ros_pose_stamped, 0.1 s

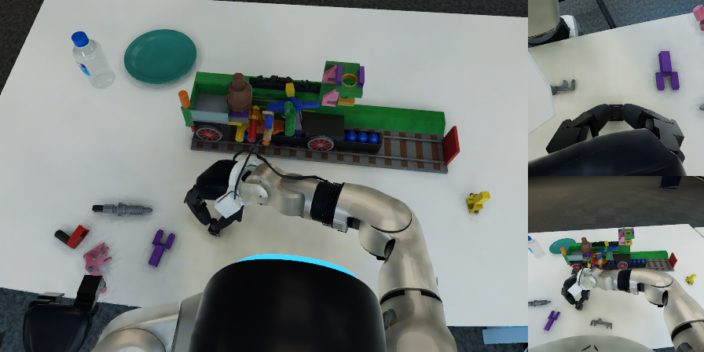R 212 131 45, -48 11 -87, 20 98 1, 13, tips -14 70 130, -14 91 128, -51 38 63. L 55 300 52, 61 8 -79, 78 -24 58, 31, tips 5 60 127, 6 99 133, 43 37 57. Camera -4 10 699, 44 6 -90, 14 -99 0
right_pose: {position: {x: 0.2124, y: 0.1310, z: 0.0454}, orientation: {x: -0.096, y: -0.962, z: -0.032, w: 0.254}}
right_gripper: {position: 0.0132}
right_thumb: {thumb_x: -0.0142, thumb_y: 0.0701, thumb_z: 0.1301}
right_index: {index_x: -0.0141, index_y: 0.0913, index_z: 0.1280}
right_middle: {middle_x: -0.0507, middle_y: 0.0383, middle_z: 0.0629}
left_pose: {position: {x: 0.0555, y: 0.2998, z: 0.0517}, orientation: {x: 0.737, y: 0.593, z: 0.276, w: 0.170}}
left_gripper: {position: 0.0314}
left_thumb: {thumb_x: 0.0051, thumb_y: 0.0595, thumb_z: 0.1268}
left_index: {index_x: 0.0060, index_y: 0.0986, index_z: 0.1332}
left_middle: {middle_x: 0.0427, middle_y: 0.0370, middle_z: 0.0573}

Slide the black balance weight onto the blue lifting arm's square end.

right_pose: {position: {x: 0.2108, y: 0.1257, z: 0.0696}, orientation: {x: -0.103, y: -0.965, z: -0.047, w: 0.236}}
right_gripper: {position: 0.0000}
right_index: {index_x: -0.0141, index_y: 0.0914, index_z: 0.1281}
left_pose: {position: {x: 0.0554, y: 0.3000, z: 0.0517}, orientation: {x: 0.736, y: 0.594, z: 0.277, w: 0.170}}
left_gripper: {position: 0.0381}
left_thumb: {thumb_x: 0.0049, thumb_y: 0.0604, thumb_z: 0.1266}
left_index: {index_x: 0.0058, index_y: 0.0978, index_z: 0.1330}
left_middle: {middle_x: 0.0427, middle_y: 0.0370, middle_z: 0.0572}
